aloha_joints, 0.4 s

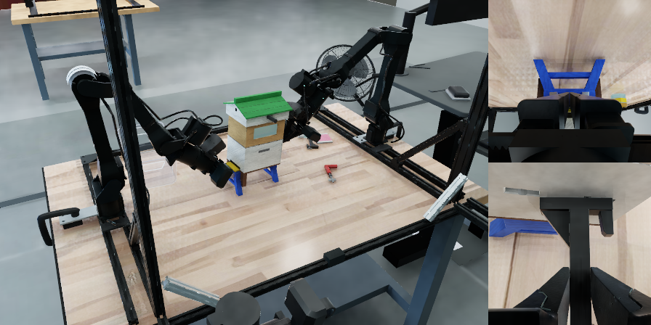R joints -4 85 46 -15 5 -15, 43 -103 112, 13 59 -79, 97 8 22, 11. L joints 0 86 23 24 -5 -4, 12 116 64, 8 -77 -64, 99 10 0, 0. Camera -937 524 731, 76 -38 -52, -44 -90 0
[-0.005, 1.508, 0.396, 0.417, -0.085, -0.073, 0.00, -0.075, 1.479, 0.798, -0.260, 0.086, -0.260, 0.14]

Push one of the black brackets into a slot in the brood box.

[-0.005, 1.508, 0.396, 0.417, -0.085, -0.073, 0.00, 0.087, 1.504, 0.727, -0.125, 0.427, -0.294, 0.00]
